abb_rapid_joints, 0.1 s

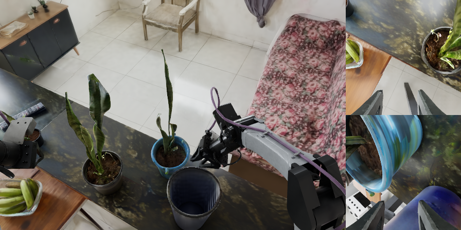R joints 23 108 85 -50 -35 41, 345 -60 147, 1 62 -79, -22 -77 -60, 33. L joints 28 77 88 -77 16 25, 271 404 291, 48 -5 -88, -2 -100 5, 35. Camera -111 -2 894, 66 3 -75, 2 -100 -2
T_ROB_R: MoveAbsJ [22.9,108.1,85.1,-49.6,-34.6,41.5], vmax, fine, tool0;
T_ROB_R: g_MoveTo 32.6;
T_ROB_L: MoveAbsJ [28.2,76.6,88.4,-77.4,15.7,25.1], vmax, fine, tool0;
T_ROB_L: g_MoveTo 34.7;

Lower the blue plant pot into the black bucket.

T_ROB_R: MoveAbsJ [21.0,107.9,88.6,-49.0,-34.0,40.0], vmax, fine, tool0;
T_ROB_R: g_MoveTo 33.7;
T_ROB_L: MoveAbsJ [21.2,70.6,84.8,-76.8,11.6,15.7], vmax, fine, tool0;
T_ROB_L: g_MoveTo 33.5;
